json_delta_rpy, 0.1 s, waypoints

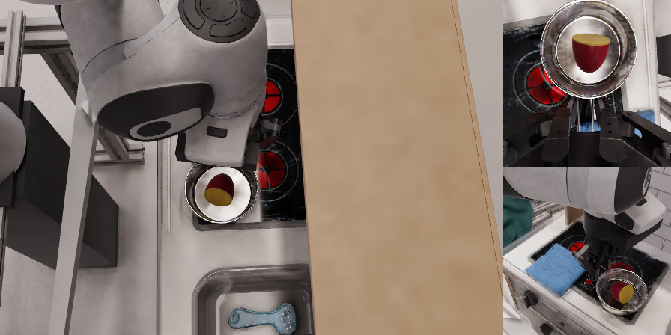R 345 0 36, 0 0 -100, -98 18 0, 23. Camera 362 -293 803, 1 32 -95, 100 -4 0

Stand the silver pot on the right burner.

{"arm": {"position": {"x": -0.1, "y": 0.1, "z": -0.5}, "rotation": {"roll": 0.1, "pitch": 0.1, "yaw": 0.0}, "grip": 0.01}}
